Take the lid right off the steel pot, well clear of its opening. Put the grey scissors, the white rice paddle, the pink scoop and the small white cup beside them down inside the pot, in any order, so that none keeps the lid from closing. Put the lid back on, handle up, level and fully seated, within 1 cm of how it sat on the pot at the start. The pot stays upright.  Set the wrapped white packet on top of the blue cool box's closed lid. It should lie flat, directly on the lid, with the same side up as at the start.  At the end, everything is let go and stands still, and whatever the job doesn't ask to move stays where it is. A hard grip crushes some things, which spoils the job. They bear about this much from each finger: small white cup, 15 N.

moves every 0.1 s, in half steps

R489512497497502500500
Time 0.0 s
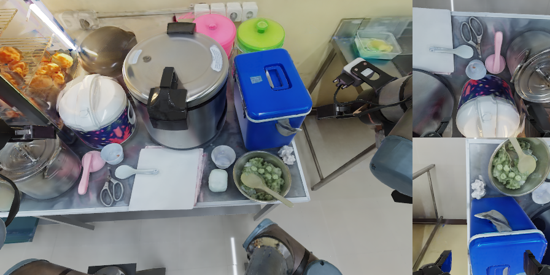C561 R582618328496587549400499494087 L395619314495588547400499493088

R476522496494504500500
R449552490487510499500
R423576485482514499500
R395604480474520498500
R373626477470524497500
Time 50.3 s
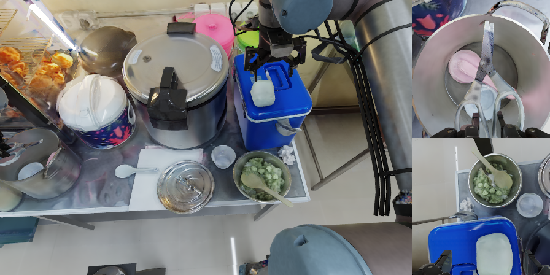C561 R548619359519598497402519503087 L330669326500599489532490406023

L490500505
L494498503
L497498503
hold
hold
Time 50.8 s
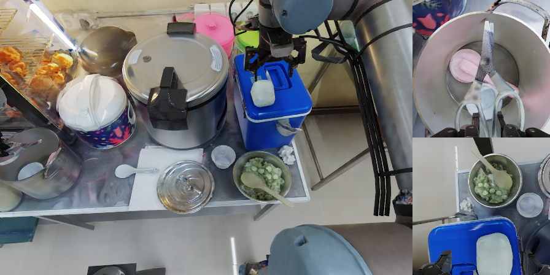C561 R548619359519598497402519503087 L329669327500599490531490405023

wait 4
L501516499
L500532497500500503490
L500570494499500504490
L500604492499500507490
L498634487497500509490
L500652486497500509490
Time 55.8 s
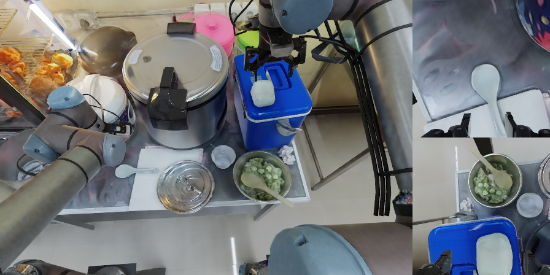C561 R548619359519598497402519503087 L420692328513598488525509596045

L551584516496436504500
L530550509497462503500
L516528504499480501500
L507514501500490500500
L504508498
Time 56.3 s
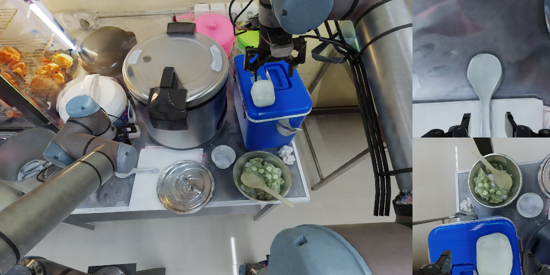C561 R548619359519598497402519503087 L425700330514598489504510599045

L501504499
hold
hold
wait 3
L501512499
L504524498500502500500
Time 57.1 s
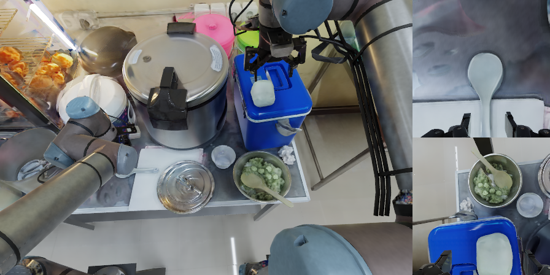C561 R548619359519598497402519503087 L425700330515598490503510599045

L508552494
L513574493499504501500
L514588491
L514592491
L511580491
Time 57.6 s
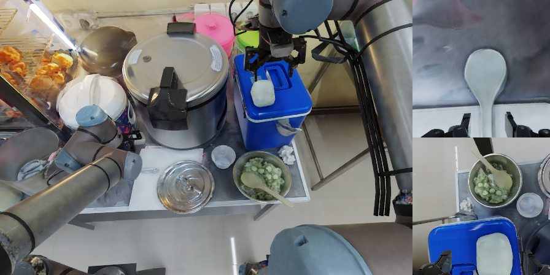C561 R548619359519598497402519503087 L427711329514598489505510599045

L510566493
L505548494
L504534496
L501520499500500500460
L500510500500500500460
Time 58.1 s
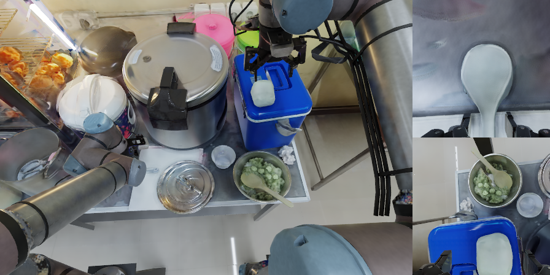C561 R548619359519598497402519503087 L428718328514598489505511599045

L500504500500500500460
hold
L500500500500500500466
L500500500500500500476
L500500500500500500476
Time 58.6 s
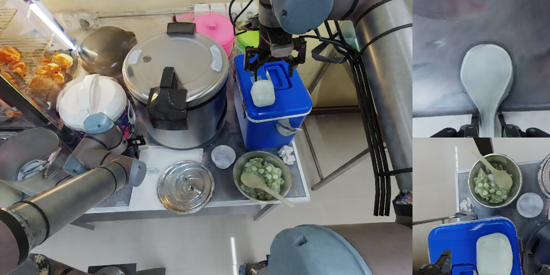C561 R548619359519598497402519503087 L428718328514598489505510599024

L499482501500500500476
L497464503
L480424503501498499490
L465386508501496499490
L444348507503494497490
L427320505501492496490
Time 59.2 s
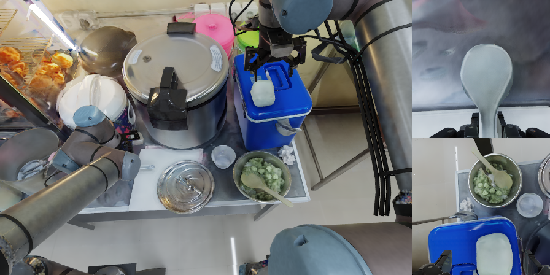C561 R548619359519598497402519503087 L424706328515598489504511599024

L417300504501490496490
L410290502501490496490
L395290500501490496490
L384294500501490496490
L357318500501490496490
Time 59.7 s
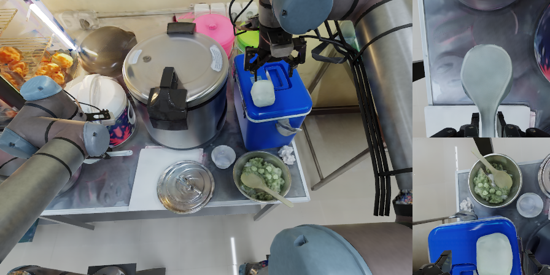C561 R548619359519598497402519503087 L410677329517598490499510599024

L334342500500490494490
L309388501500490494490
L291426503500490494490
L279472503500490494490
L272502502501490496490
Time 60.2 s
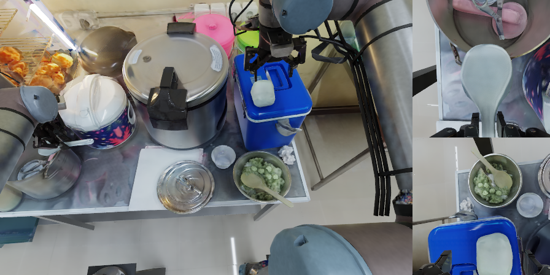C561 R548619359519598497402519503087 L382661330520597491494511599024

L275524502501490496490
L278536502501490496490
L301536501501490496490
L323536501501492496490
L360528500500494497490
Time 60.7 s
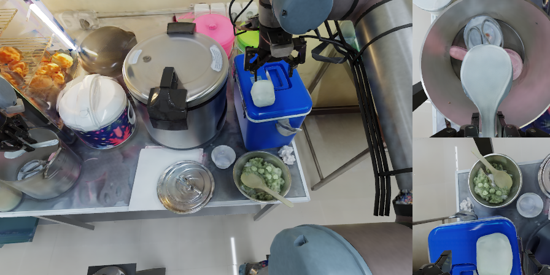C561 R548619359519598497402519503087 L351666330523597492489510599024

L392522500
L429514499
L456506500
L476502499
L487500502
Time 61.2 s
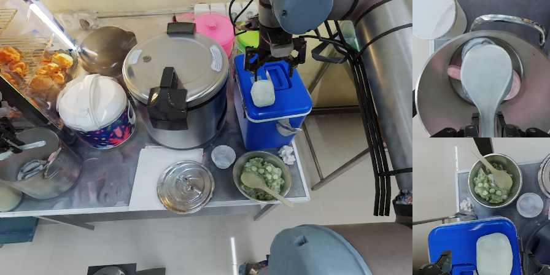C561 R548619359519598497402519503087 L341668330524597492488511599024

L493498502
L496498502
hold
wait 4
L501516499
L503530497
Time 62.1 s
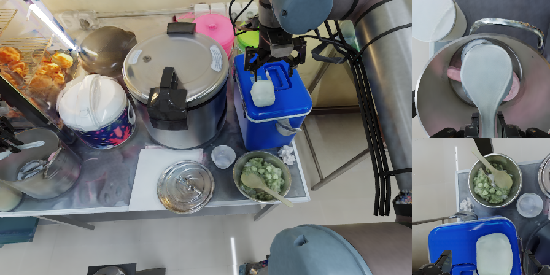C561 R548619359519598497402519503087 L340668331524597492488511599024

L503566494503498500490
L503596491
L503622489
L504638487
L504632487
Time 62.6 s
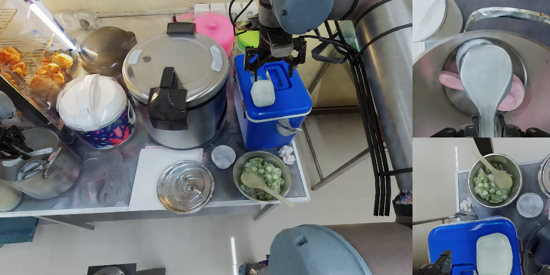C561 R548619359519598497402519503087 L340682330524597494487510599024

L504622487
L503596489
L503576491
L501550493500502500514
L501532496500502500512
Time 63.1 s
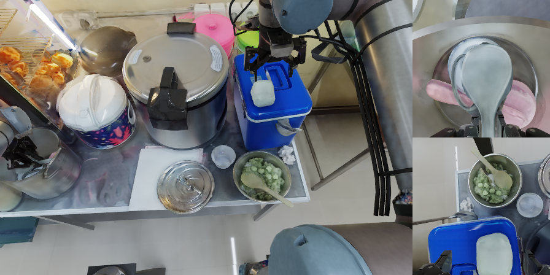C561 R548619359519598497402519503087 L340696328524597494487509599024

L501520496500502500512
L501512496500500500512
L501506499500500500510
L501504499
hold
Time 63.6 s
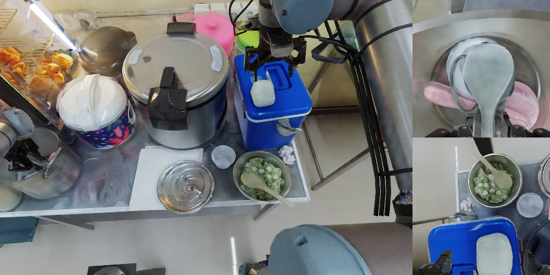C561 R548619359519598497402519503087 L340698328524597494488509599036

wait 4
L496480502
L493464502
L500420503501506501500
L510382501503512503500
L542350499503520503500
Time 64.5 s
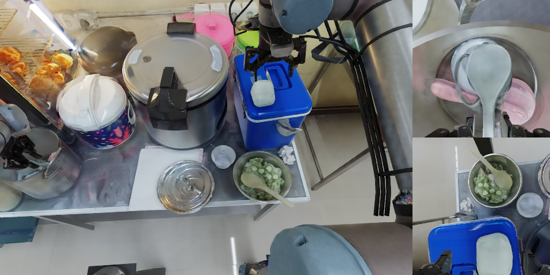C561 R548619359519598497402519503087 L340691328523597493489509599036

L573330495502526504500
L619342488503532506500
L654362483503534506500
L685402479503536506500
L706438475503536506500
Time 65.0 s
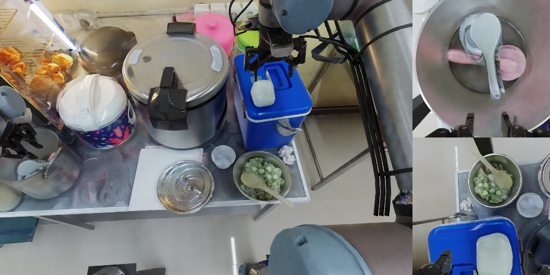C561 R548619359519598497402519503087 L359669327520598491505508600036

L719466473502536507500
L724482473502536507500
L727492473502536507500
L727496473502536504500
L728500474502536504500
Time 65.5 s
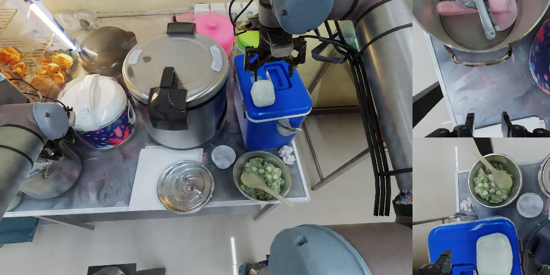C561 R548619359519598497402519503087 L392666323515598488523508597036

L730502472502536504500
L730512472503536506500
L727520473503536506500
L724534473503536506500
L723546474503536506500
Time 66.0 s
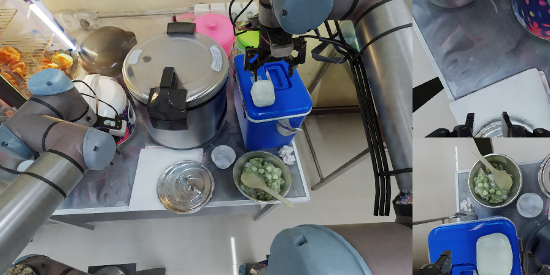C561 R548619359519598497402519503087 L427668320510599487541508591036

L720560474503536506500
L717572474502536507500
L712580474500536506500
L703584475500534506500
L682578477502530504500
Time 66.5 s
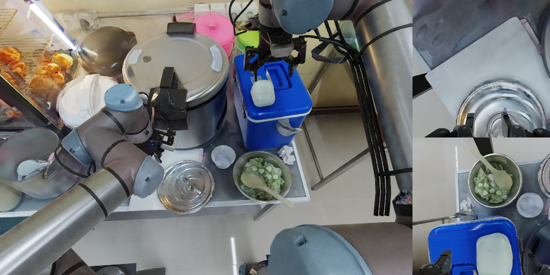C561 R548619359519598497402519503087 L459679316504599486556509582036

L661570479502528504500
L625556484502522504500
L597542487500516503500
L563528491501510501500
L540514496501506501500
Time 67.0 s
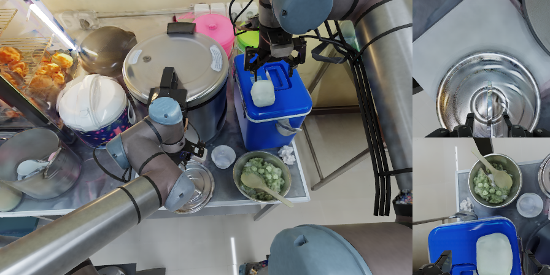C561 R548619359519598497402519503087 L477687314501599486565510576036

L523506499
L511502500
L507500501
L504500501
hold
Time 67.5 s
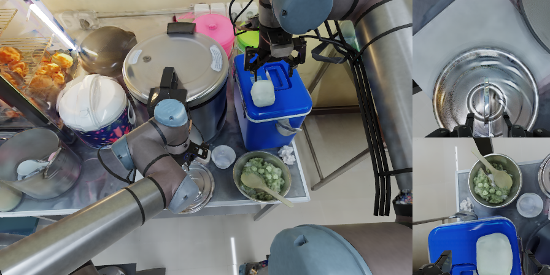C561 R548619359519598497402519503087 L479688313500599487565510575036

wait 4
L499512499
L499524499
L498552496
L497578492
L498590487
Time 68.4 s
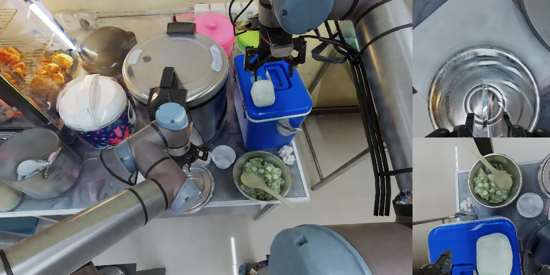C561 R548619359519598497402519503087 L479692314501599487565509575036

L498596487
L498584487
L498570487
L498550490
L498536493
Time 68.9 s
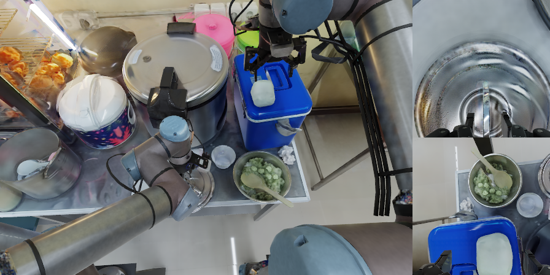C561 R548619359519598497402519503087 L479704312501599487565509575036

L497522494499500499464
L498512496499500499464
L498506496499500499464
L497504497
L497502497500500500476
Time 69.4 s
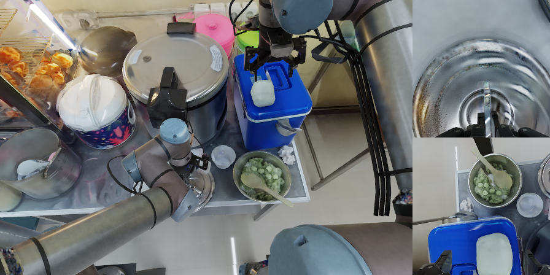C561 R548619359519598497402519503087 L479706312501599487565509575010

L499502499500500500490
L499502499500500500491
L499500499500500500491
L499500499500500500491
hold
L497482500
L496464502
L468444502
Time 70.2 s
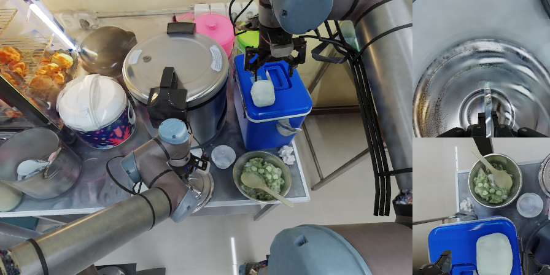C561 R548619359519598497402519503087 L478705311501599487565510575009

L443424502
L401408500
L366396497
L339386493
L323380489
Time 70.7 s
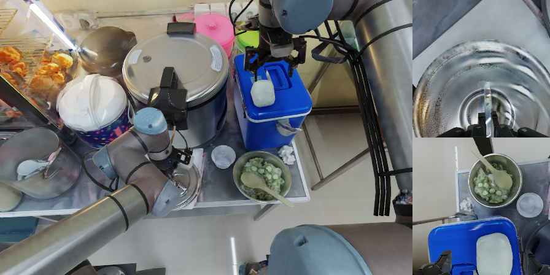C561 R548619359519598497402519503087 L463692311501599486565509575009

L313378488
L310376488503500500491
L309376490
L306378490
L303384496
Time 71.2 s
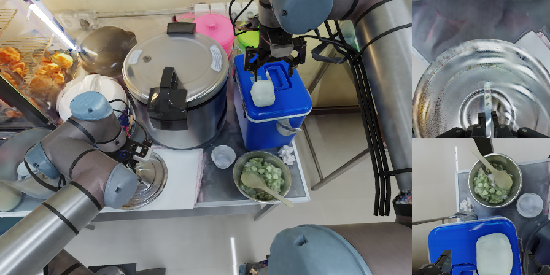C561 R548619359519598497402519503087 L434674310501599487565509575009

L299390500
L295398507503500500491
L291406514
L287418524
L283430531504500501491
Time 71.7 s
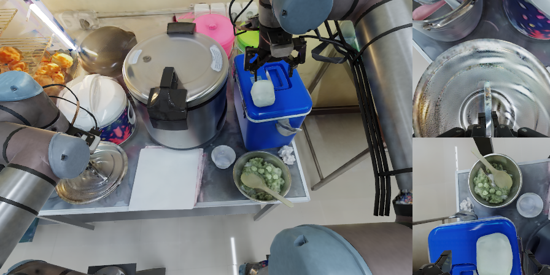C561 R548619359519598497402519503087 L404660311502599488565508575009

L282444541
L279454547
L279468553
L278480557
L285498558
